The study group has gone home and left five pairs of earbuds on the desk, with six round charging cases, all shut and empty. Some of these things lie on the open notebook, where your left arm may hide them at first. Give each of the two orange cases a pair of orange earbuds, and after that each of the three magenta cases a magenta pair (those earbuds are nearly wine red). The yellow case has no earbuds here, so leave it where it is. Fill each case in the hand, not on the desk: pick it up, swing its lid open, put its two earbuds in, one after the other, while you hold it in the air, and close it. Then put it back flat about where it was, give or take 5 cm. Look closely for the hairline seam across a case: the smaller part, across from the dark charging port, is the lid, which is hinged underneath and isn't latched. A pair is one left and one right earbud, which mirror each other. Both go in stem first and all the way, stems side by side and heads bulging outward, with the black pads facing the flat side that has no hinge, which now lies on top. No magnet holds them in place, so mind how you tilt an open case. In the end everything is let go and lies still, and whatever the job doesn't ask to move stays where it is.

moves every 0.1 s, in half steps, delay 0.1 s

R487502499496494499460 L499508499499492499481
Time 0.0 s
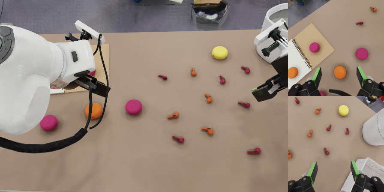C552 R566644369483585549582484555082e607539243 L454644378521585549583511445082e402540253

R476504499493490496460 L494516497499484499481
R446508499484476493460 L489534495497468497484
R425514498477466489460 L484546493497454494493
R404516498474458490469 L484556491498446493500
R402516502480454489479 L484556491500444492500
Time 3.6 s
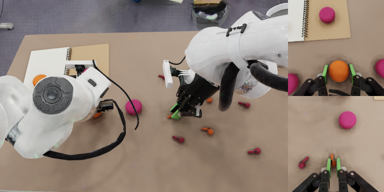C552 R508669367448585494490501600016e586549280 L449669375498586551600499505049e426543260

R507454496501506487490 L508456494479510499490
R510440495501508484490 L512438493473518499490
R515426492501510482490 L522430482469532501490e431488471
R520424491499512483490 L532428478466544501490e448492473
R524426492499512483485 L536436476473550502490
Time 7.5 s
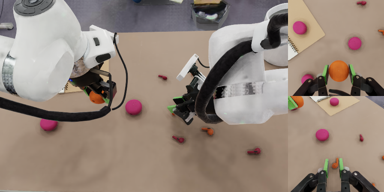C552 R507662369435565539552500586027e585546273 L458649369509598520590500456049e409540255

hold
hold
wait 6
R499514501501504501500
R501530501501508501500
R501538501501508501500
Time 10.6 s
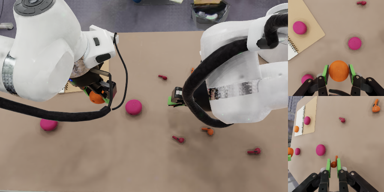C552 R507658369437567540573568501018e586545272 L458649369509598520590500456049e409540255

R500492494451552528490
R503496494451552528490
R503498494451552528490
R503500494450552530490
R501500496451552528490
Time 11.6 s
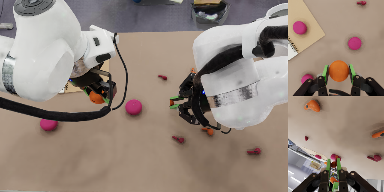C552 R507659368440570539481535408018e587546272 L458649369509598520590500456049e409540255

R497516500462542520490
R499520499474530514490
R500520500486518509490
R501514501494508503490
R501504501
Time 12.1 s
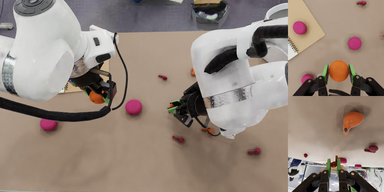C552 R506664368441571538456512411018e586547275 L458649369509598520590500456049e409540255

hold
hold
hold
hold
R500506497
R500516497
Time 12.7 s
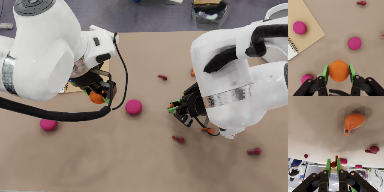C552 R506664369441571538457512411018e585547276 L458649369509598520590500456049e409540255

R500516500
R499512504
R497500506501500501540
R499500501501500501540
R499500501500500500540
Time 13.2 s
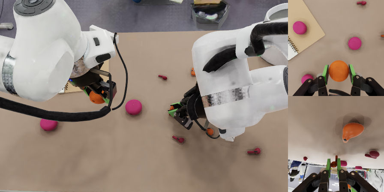C552 R507666368441571539456512411031e585548277 L458649369509598520590500456049e409540255

R499500501500500500533
R497498500500500500524
R499498501500500500514
R500488500500500500506
R500476500
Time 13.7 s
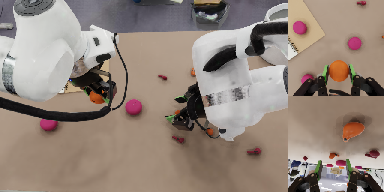C552 R506665369441571539456512411059e585547276 L458649369509598520590500456049e409540255

R501474499506492497474
R501478499508486494474
R503486500518468484477
R501486501528452476487
R503486497534440472500
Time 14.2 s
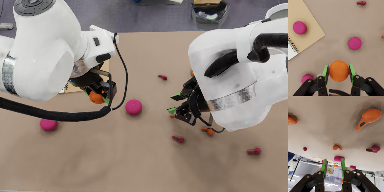C552 R506660368441573535480529406033e587546273 L458649369509598520590500456049e409540255

R504488498539432470500
R506490500540430472500
R504492501539430473500
R506494503539428476500
R506492503539426476500
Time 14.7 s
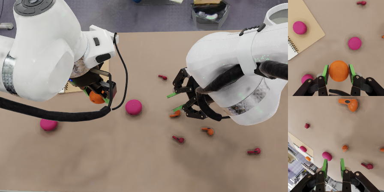C552 R507657368441577523553559439034e589545271 L458649369509598520590500456049e409540255

R504492504539426479500
R503496503539426479500
R504498501539426482500
R504500504539426485500
R503502506539424487500
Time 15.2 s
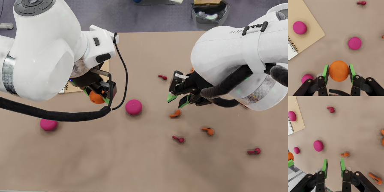C552 R508656368442581513582558504034e590545272 L458649369509598520590500456049e409540255

R503504506538424489500
R503506506536424490500
R502506504538424492500
R502508504537422493500
R502510504538422494500
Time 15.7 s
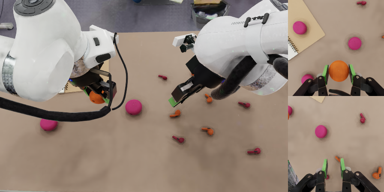C552 R509658369445583502556535575034e591546276 L458649369509598520590500456049e409540255

R503510506537422496500
R502510504537422499500
R500512503531430502500
R500512503527438503500
R501516501517458502500
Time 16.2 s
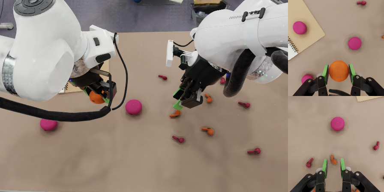C552 R510660369448585493495505600034e591548281 L458649369509598520590500456049e409540255

R499516501510474501500
R499510504506488500500
R500504503
hold
hold
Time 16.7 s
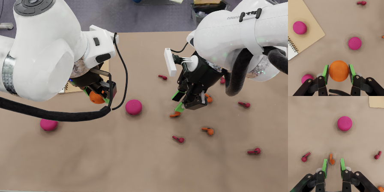C552 R510662370448585491484501599034e590549282 L458649369509598520590500456049e409540255

hold
R500506489502506480494
R498510479504512460494
R493510469507514449500
R499510472507514452500
R512518493502508472500
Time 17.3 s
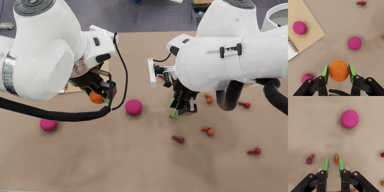C552 R509664364476597497493501600028e587548280 L458649369509598520590500456049e409540255

R503520503500502492500
R502520507
R499514504
R496504504
R497506509
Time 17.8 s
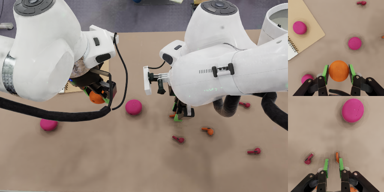C552 R510667364480598498494501600028e585549281 L458649369509598520590500456049e409540255

R498508514
R500508514
R500504514
R500504511
R497502509
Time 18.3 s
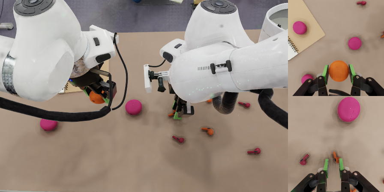C552 R510668367479598498494501600028e585550282 L458649369509598520590500456049e409540255

R499500504
R499490501500500511500
R499482501499500524500
R503472508498500540505
R503470514496500545505
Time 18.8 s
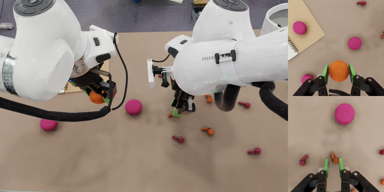C552 R510665369465594497494501600029e587549282 L458649369509598520590500456049e409540255

R499482513497498530500
R497496500499498510500
R490502493
R494502500
R503502503
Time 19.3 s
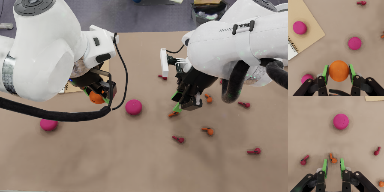C552 R509663370453588496494501600033e590549282 L458649369509598520590500456049e409540255

hold
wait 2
R499506499500488503495 L503490497500508500490
R496510496499476507495 L506482497500516500490
R496510499498472511500 L524464486499532499490
R494508500498472511500 L538454480497544500490
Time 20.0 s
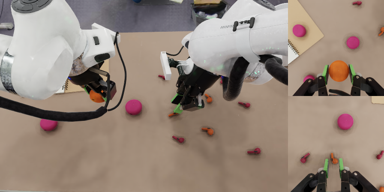C552 R509665369451586488477501597027e590550285 L461644368512598518580501441049e407540253

R496510499499484507500 L553452470499552499490
R496514499 L554456468500556497490
R497522500 L556464470505554489490
R499528499 L553464473511550480490
R499522501 L549472474514544467490
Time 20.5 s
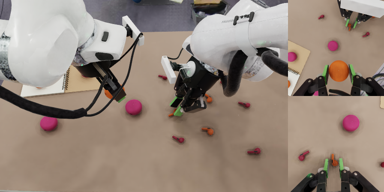C552 R509669369450585485473501596027e590552288 L474634361525596514547501412049e403540250

R499510501 L544478473516540460490
R499500501500500500472 L540482477514536456490
R500502500500500500472 L542478479510536454490
R500502500500500500476 L543478480507536452490
R500502500500500500483 L543478480505536450490
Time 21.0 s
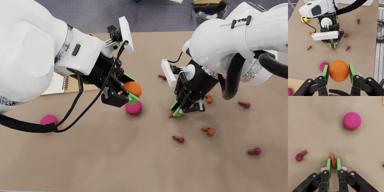C552 R509670369450585485473501596017e590553289 L485627355564577509514500401049e394541250

R500496500500500500483 L543480477503534450490
R500490500500500500483 L543478480500534450490
R502476507501502496490 L545476482498528449490
R505464513503506491490 L549476483494524448490
R512428519505510480490 L552478477492514444490
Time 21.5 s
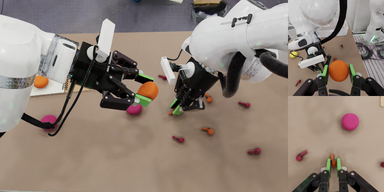C552 R509665371453587488476500597017e590551285 L498620347592536486485499401049e393540261

R519402521506514470490 L552474480491508442490
R529378510506516464490 L549476480491502442490
R534378496504518463490 L550476476491500442490
R539384482503518462490 L549478480491498442490
R536382471503516462490 L549480477490500444490
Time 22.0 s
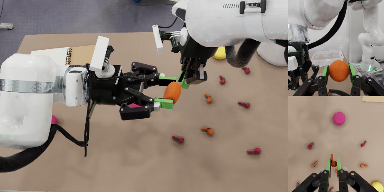C552 R516638372478598497489501599017e591545275 L509614341598488483483500401049e403541273

R533384456503516462490 L542482484491500454490
R530386451503518462490 L534486488494498462490
R521392437500518462490 L524488492496498475490
R515396432499518463490 L514494494497500483490
R500408421499518463490 L506500500
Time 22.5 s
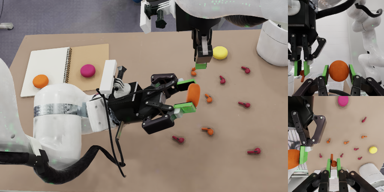C552 R522609357512599499505501600017e590543267 L517610338590458485483500401049e417544283

R484416414497516465490
R465444423496514469490
R457466441495512473490
R466488466497508483490
R475492477498506490490
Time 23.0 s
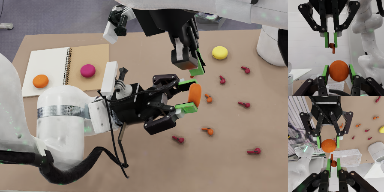C552 R515596339536593493516501599017e583546270 L517610338589457485483500401049e418545284

R491494492
R498496496
hold
hold
hold
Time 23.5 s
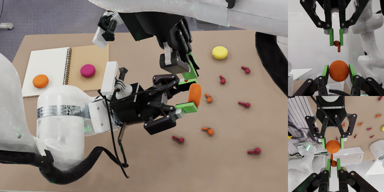C552 R514596339537593493517500598017e580548272 L517610338589457485483500401049e418545284

R486528500502500504490
R470558500502500507490
R476570499500500506490
R493556499
R504526498
R507516496
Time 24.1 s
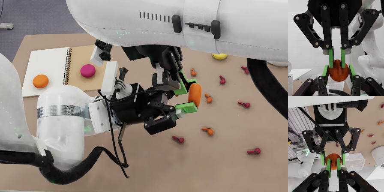C552 R510608339535594493517501598017e580547272 L517610338589457485483500401049e418545284

R508504494
R506502497
R506496497
R507492498
R510488498
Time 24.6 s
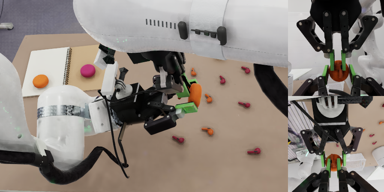C552 R512608339534594494517500598017e582546270 L517610338589457485483500401049e418545284

R511488497
R513492495
R515492495
R514488497
R513480501
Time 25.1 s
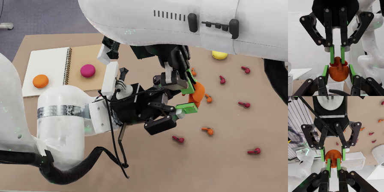C552 R514605338534594494517500598017e583545269 L517610338589458485483500401049e418545284

R517484502
R521490504
R527498501
R527498501
R520500502495500487490
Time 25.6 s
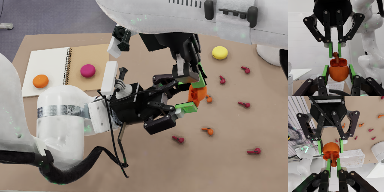C552 R520602339535594493517500598017e582547270 L517610338589457485483500401049e418545285

R513500504491504472490
R485500508489506462490
R466494510489506462490
R473490505495502479490
R490490502498502493490
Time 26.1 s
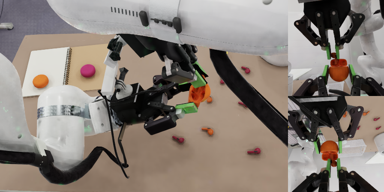C552 R517603340558580485521503598017e571555280 L517610338589457485483500401049e418545284

R504490501
R504496498
R497506497
R499504499
hold
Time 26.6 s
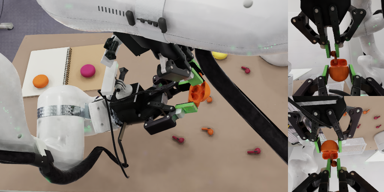C552 R518602340557581485522503598017e569557282 L517610338589457485483500401049e418545284

hold
R499506499
R500510497500498503490
R500514497
R500514497
R494510497
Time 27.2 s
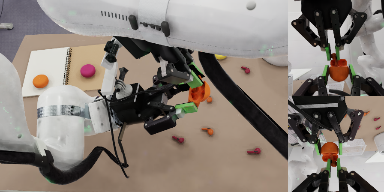C552 R518604340556581485521503598017e570557282 L517610338589457485483500401049e418545284

R489508498
R491506497
R494508497
R501510499
R504508498
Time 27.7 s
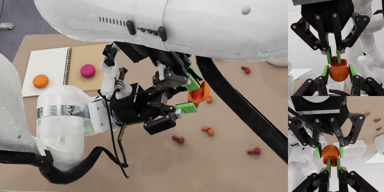C552 R516606340557581485521503598017e569557282 L517610338589457485483499401049e418545285

R503508500
R499506499
R497504500
hold
hold
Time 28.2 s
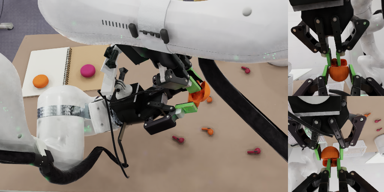C552 R517607340557581485521503598017e570556281 L517610338589457485483500401049e418545285

hold
R499500499500500500514
R499500499500500500505
R499498499500500500505
hold
R501486501502500507500
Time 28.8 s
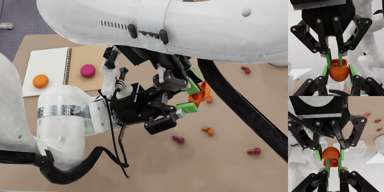C552 R516607340556581485521503598022e571555280 L517610338589457485483500401049e418545285

R501474501502500516500
R517476497503502520506
R534490493503502517506
R563510494506500525500
R586512496510500539500
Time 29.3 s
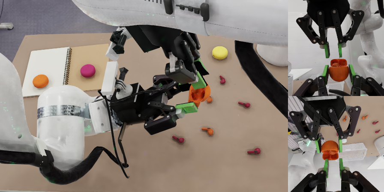C552 R524603340539591489521503598028e585547267 L517610338589457485483500401049e418545285

R602534505512504549500
R595560512513506551500
R565594530513506551500
R549598535514506549500
R527602533514504549500
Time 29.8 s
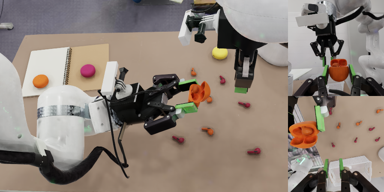C552 R542618346499600498526502597028e603539246 L517610338589457485483500401049e418545284

R512606534514504549500
R498608534516506550500
R490606531517506549500
R470610524517506543500
R458616518514506538500
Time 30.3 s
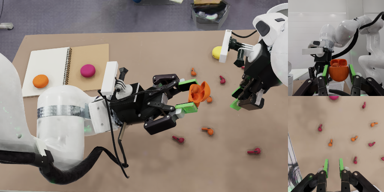C552 R542645354458590513530501595028e606539245 L517610338589457485483500401049e418545284

R448600503508504521500
R447578492503504508500
R457542487
R474522490
R493506496
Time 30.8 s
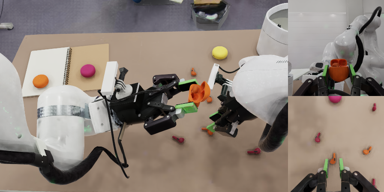C552 R531663353450585517533501594028e600540258 L517610338589457485483500401049e418545284

hold
hold
hold
R500514500
R500528500
R500536500
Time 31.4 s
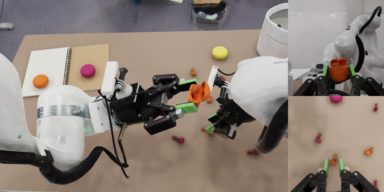C552 R531666352450585516533501594028e598540259 L517610338589457485483500401049e418545284

R497532503
R499516501
R499508501
R499500501500502500472
R499500501500502500472
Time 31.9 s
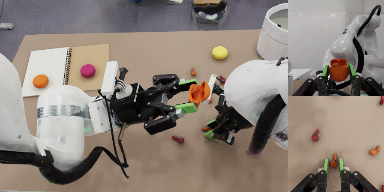C552 R531670352450585517533501594024e595541262 L517610338589457485483500401049e418545284

R500500500500500500475
R500500500500500500484
R500494500500500500484
R500488500500500500484
R506482503500500497490
R511478505497498494490
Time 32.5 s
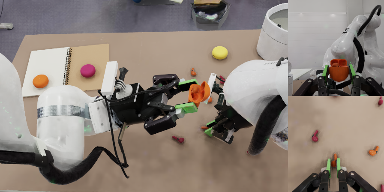C552 R531669353451585517534500594016e597541261 L517610338589457485483500401049e418545284

R526462510494498486490
R536444514491498480490
R541414511489498471490
R546402507486498465490
R540386502484498458490
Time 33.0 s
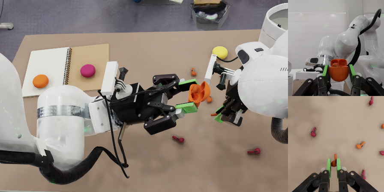C552 R538653356468594510531500595016e602539255 L517610338589457485483500401049e418545284

R535378495484498458490
R521378484486498457490
R515380478487498458490
R500382470487498458490
R490384469487498458490
